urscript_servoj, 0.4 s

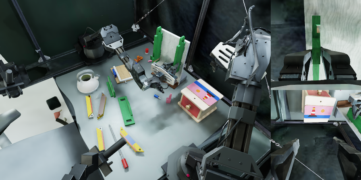R joints -55 -40 11 1 89 27, 175 -333 366, 39 29 -87, -21 95 22, 61. L joints 4 54 -36 86 96 71, 245 -56 182, 98 18 -3, -18 98 0, 12. Camera -311 -529 794, 35 55 -76, 84 -55 -1
servoj([-0.9551, -0.6956, 0.1894, 0.0127, 1.5505, 0.4752]) # right
rq_move(4) # right
servoj([0.0652, 0.9469, -0.6237, 1.4982, 1.6801, 1.2411]) # left
rq_move(206) # left

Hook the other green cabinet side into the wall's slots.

servoj([-0.9614, -0.6584, 0.1921, 0.0088, 1.5482, 0.4760]) # right
rq_move(0) # right
servoj([0.0685, 0.9785, -0.6283, 1.4825, 1.6805, 1.2169]) # left
rq_move(255) # left
